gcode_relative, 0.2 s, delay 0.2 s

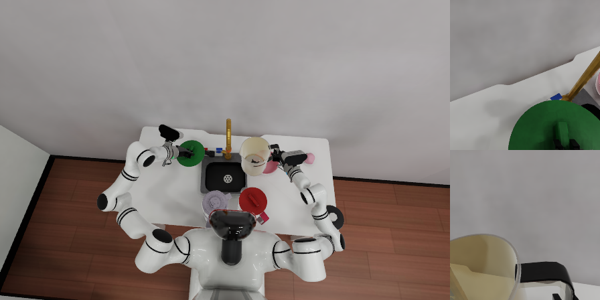R 468 -211 289, 79 25 -56, 25 -96 -7, 11. L 430 210 330, 44 -31 -84, -47 -88 8, 12. Camera -23 16 1345, 42 2 -91, 5 -100 0

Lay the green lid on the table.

T1 G91 G1 X0.0 Y0.0 Z0.0 A0.0 B0.0 C0.0 S0.0
T2 G91 G1 X-1.5 Y8.8 Z-26.7 A0.6 B0.4 C0.7 S0.0
